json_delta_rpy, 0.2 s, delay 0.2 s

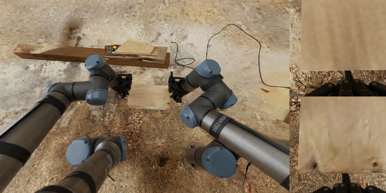R 331 -139 119, 0 25 -97, 100 -1 -1, 0. L 335 147 120, -1 -25 -97, -100 1 1, 0. Camera 69 2 769, 36 4 -93, 6 -100 -2

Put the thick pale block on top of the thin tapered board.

{"right": {"position": {"x": 6.4, "y": 2.6, "z": 4.1}}, "left": {"position": {"x": 7.1, "y": 2.6, "z": 4.0}}}
